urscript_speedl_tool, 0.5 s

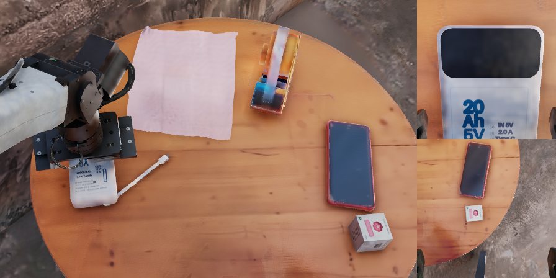R 336 397 281, -5 89 45, 100 2 6, 98. L -145 673 431, -5 97 25, 98 0 21, 98. Camera 707, 6 82 57, 100 -7 0

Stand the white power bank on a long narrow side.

speedl(in_tool([0.000, 0.000, 0.000, 0.00, 0.00, 0.00]), a=5) # right
rq_move(0) # right
speedl(in_tool([-0.001, 0.000, 0.002, 0.00, 0.00, 0.00]), a=5) # left
rq_move(0) # left
